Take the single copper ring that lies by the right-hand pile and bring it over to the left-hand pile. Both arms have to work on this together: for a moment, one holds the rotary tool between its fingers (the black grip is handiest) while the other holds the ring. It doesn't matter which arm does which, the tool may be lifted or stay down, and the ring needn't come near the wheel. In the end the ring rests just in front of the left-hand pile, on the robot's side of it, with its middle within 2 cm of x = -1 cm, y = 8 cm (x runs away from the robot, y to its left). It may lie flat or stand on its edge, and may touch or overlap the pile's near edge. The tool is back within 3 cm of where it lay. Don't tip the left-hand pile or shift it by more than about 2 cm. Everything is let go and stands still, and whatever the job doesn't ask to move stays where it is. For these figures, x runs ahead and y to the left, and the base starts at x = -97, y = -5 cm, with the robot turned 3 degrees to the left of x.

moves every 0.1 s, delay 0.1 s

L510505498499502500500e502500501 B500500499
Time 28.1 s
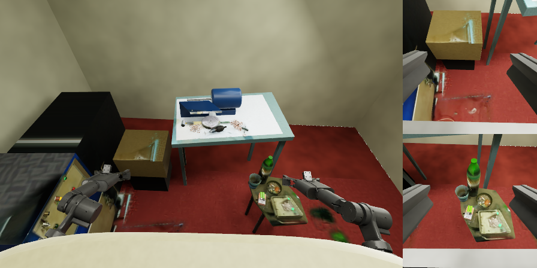C546 R604696369500567574600502498079e605639234 L400694378501567575600503497078e393639243 E500547

R502501499 L539518492496507501500e510501502
R502501499 L575532484492515503500e520502506
L606538474490522505500e528502509
L628536464490527506500e535501511
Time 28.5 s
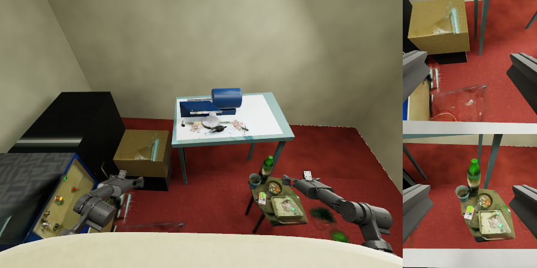C546 R604696369500567574600502498079e605639234 L428706370511575566597507476078e400640245 E500547

L639529454492532508500e540499512
L641516448495535510500e543496512
L633503446499536511500e544493513
L620491448503535511500e542491512
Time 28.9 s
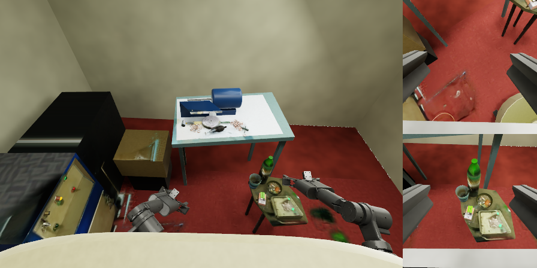C546 R604696369500567574600502498079e605639234 L485715347528583549570517431078e416638250 E500547

L600485454506531511500e538490510
L579481463507526509500e533489508
L556482474507519507500e525491506
L533488485504511504500e515494503
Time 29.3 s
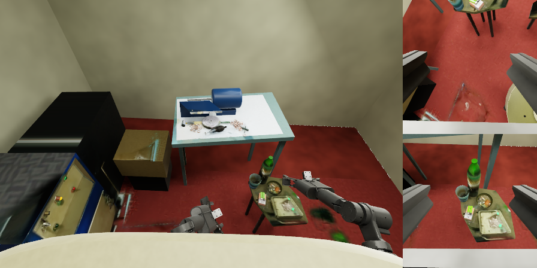C546 R604696369500567574600502498079e605639234 L519708330534583544535532412078e429635253 E500547

L514494494502504501500e506497501
L505498499
L502499500
L502499499
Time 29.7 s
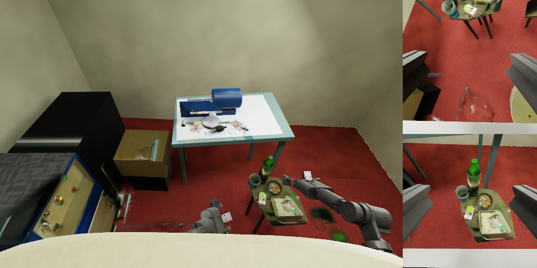C546 R604696369500567574600502498079e605639234 L522707329534583544531534412078e432634254 E500547

L503499499
L503499500
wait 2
R496502499499499501500e499500502
R484508497495498502500e498500507
R469515492491497504500e497499514
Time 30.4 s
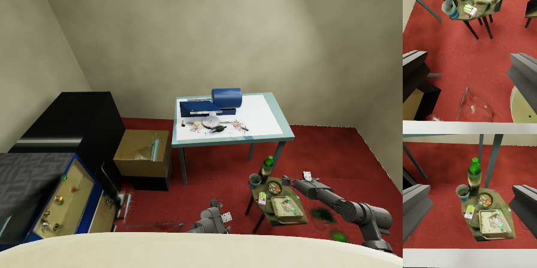C546 R601698368499570572600503499079e604639236 L522707329535583544531534412078e432634254 E500547

R458519487487495504500e496499519
R451521480483493504500e495498525
R449519474481492504500e494497529
R452516467479493502500e494495531
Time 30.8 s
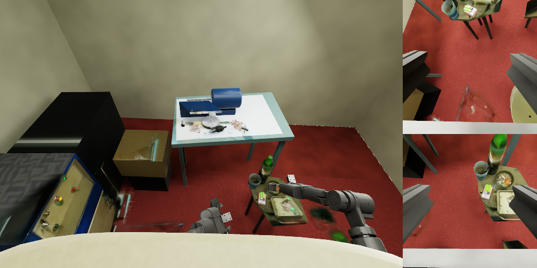C546 R581707360487584552599511506079e603638245 L522707329535583544531534412078e432634254 E500547

R458511462478493499500e493493533
R469505460479493496500e493492533
R480501459480494494500e494491531
R490496461481495492500e495490529
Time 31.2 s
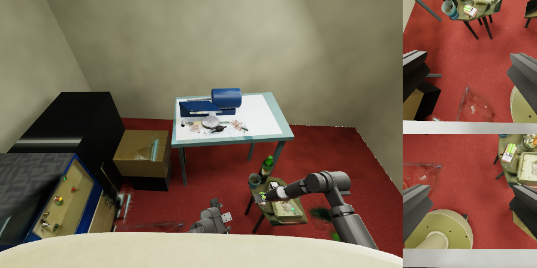C546 R568710345487596525599511511079e601636256 L522707329535583544531534412078e432634254 E500547

R498492465484497491500e495490526
R503490472488498491500e496491520
R505492479491498493500e497493515
R504494489495499496500e498496510
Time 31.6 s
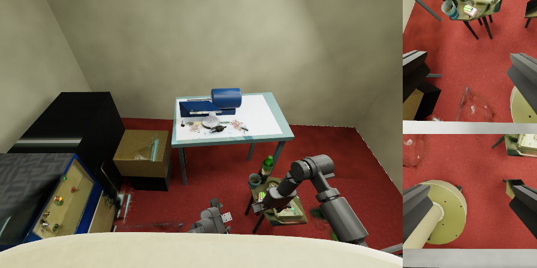C546 R567707330499600501599501515079e600632266 L522707329535583544531534412078e432634254 E500547

R502497496e499498504
hold
hold
hold
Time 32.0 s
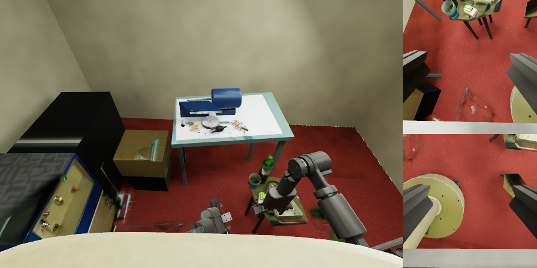C546 R568706329500600500599500515079e600631268 L522707329535583544531534412078e432634255 E500547

hold
B505500500
B510500500
B515500500
B518500500
B519500500
B519500500
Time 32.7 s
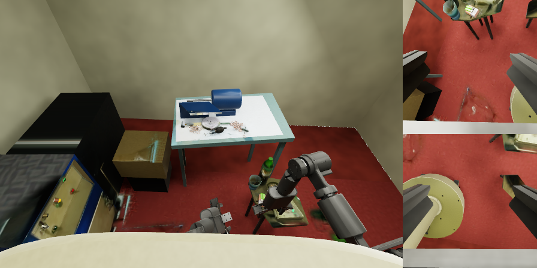C546 R568706329500600500599500515079e600631268 L522707329535583544531534412078e432634254 E500547

B519500500
B519500500
B519500500
B519500500
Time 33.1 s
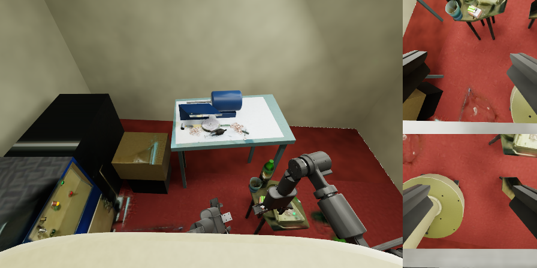C546 R568706329500600500599500515079e600631268 L522707329535583544531534412078e432634254 E500547

B519500500
B519500500
B519500500
B519500500
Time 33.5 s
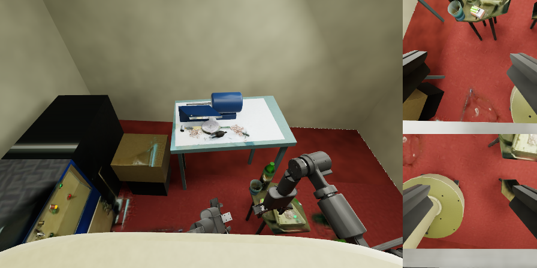C546 R568706329500600500599500515079e600631268 L522707329535583544531534412078e432634254 E500547

B520500500
B520500500
B520500500
B519500500
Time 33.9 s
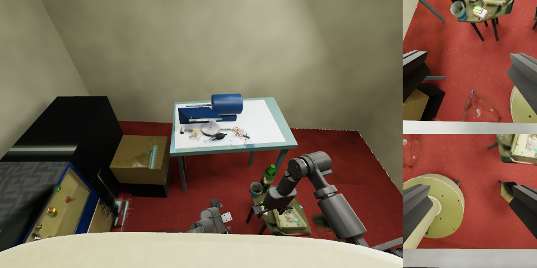C546 R568706329500600500599500515079e600631268 L522707329535583544531534412078e432634254 E500547

B519500500
B519500500
B519500500
B519500500
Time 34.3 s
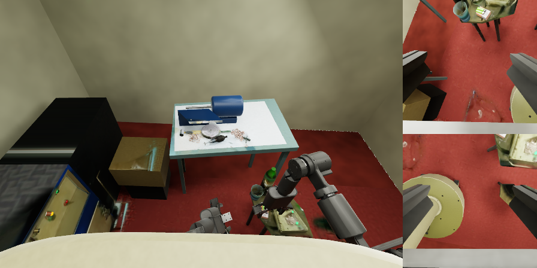C546 R568706329500600500599500515079e600631268 L522707329535583544531534412078e432634254 E500547

B519500500
B519500500
B519500500
B519500500
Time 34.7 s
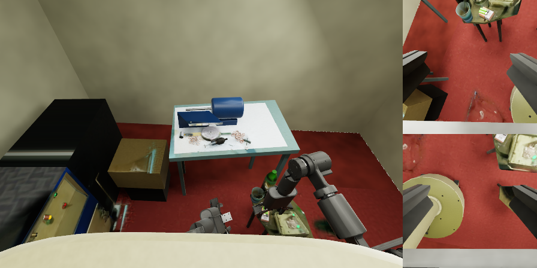C546 R568706329500600500599500515079e600631268 L522707329535583544531534412078e432634254 E500547

B519500500
B520500500
B520500500
B520500500
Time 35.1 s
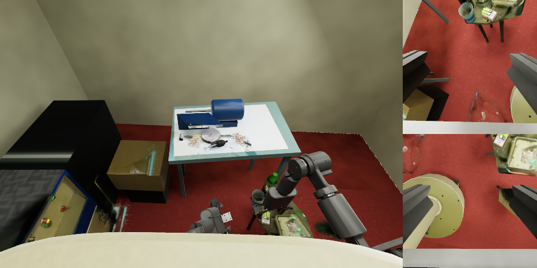C546 R568706329500600500599500515079e600631268 L522707329535583544531534412078e432634254 E500547

B519500500
B519500500
B519500500
B519500500
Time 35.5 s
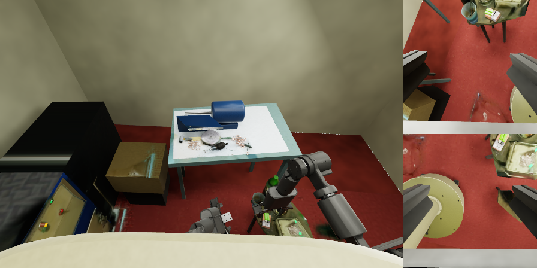C546 R568706329500600500599500515079e600631268 L522707329535583544531534412078e432634254 E500547

B519500500
B519500500
B519500500
B519500500
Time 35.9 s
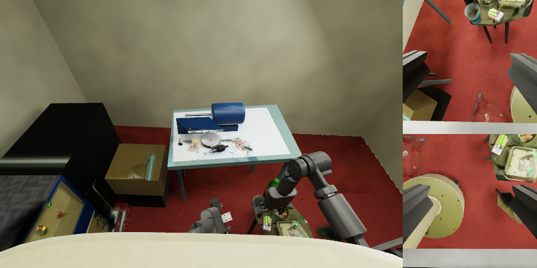C546 R568706329500600500599500515079e600631268 L522707329535583544531534412078e432634254 E500547

B520500500
B520500500
B520500500
B519500500
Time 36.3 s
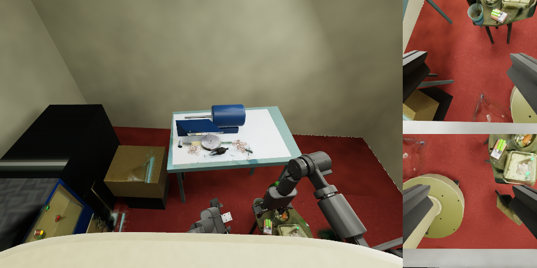C546 R568706329500600500599500515079e600631268 L522707329535583544531534412078e432634254 E500547

B519500500
B519500500
B519500500
B519500500
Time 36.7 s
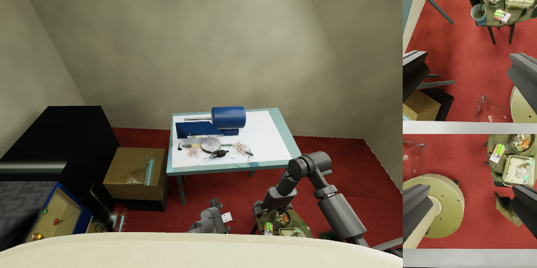C546 R568706329500600500599500515079e600631268 L522707329535583544531534412078e432634254 E500547

B519500500
B519500500
B519500500
B519500500
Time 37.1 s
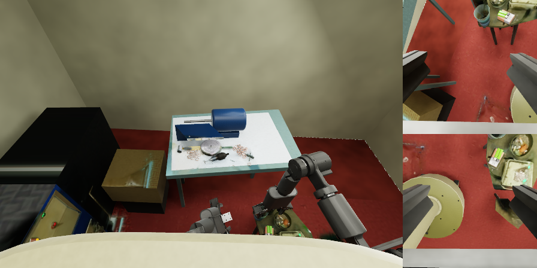C546 R568706329500600500599500515079e600631268 L522707329535583544531534412078e432634254 E500547

B519500500
B519500500
B519500500
B520500500
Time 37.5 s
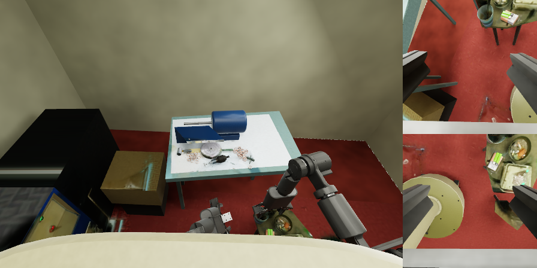C546 R568706329500600500599500515079e600631268 L522707329535583544531534412078e432634254 E500547

B520500500
B520500500
B519500500
B519500500
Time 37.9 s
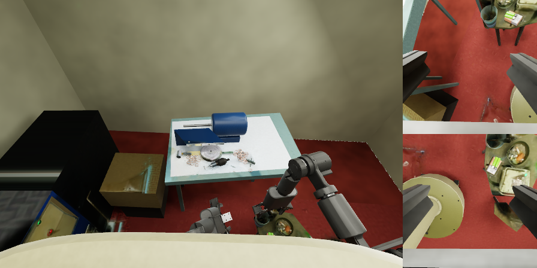C546 R568706329500600500599500515079e600631268 L522707329535583544531534412078e432634254 E500547

B519500499
B519500500
B519500500
B519500500
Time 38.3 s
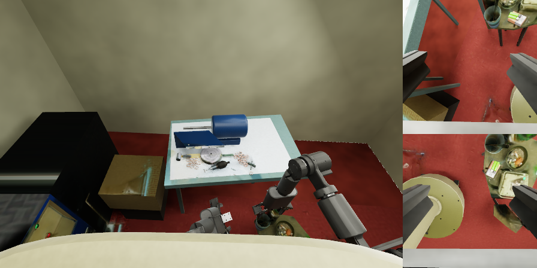C546 R568706329500600500599500515079e600631268 L522707329535583544531534412078e432634254 E500547

B519500500
B519500500
B519500500
B519500500
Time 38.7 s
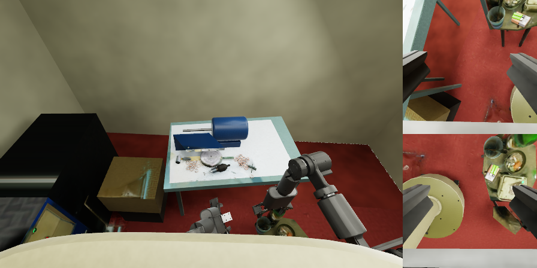C546 R568706329500600500599500515079e600631268 L522707329535583544531534412078e432634254 E500547

B519500500
B519500500
B520500500
B520500500
